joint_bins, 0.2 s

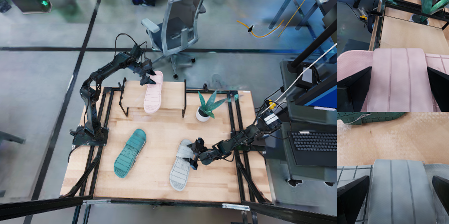R joints 31 91 29 18 31 41, -95 -111 66, 15 79 -59, 92 -33 -22, 80. L joints 59 115 102 -50 45 39, 330 100 210, -12 -76 -64, -98 -3 21, 67. Camera -283 -8 1054, 42 1 -91, 3 -100 0

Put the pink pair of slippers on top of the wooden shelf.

128 134 128 134 128 128 255 128 128 124 131 128 128 85
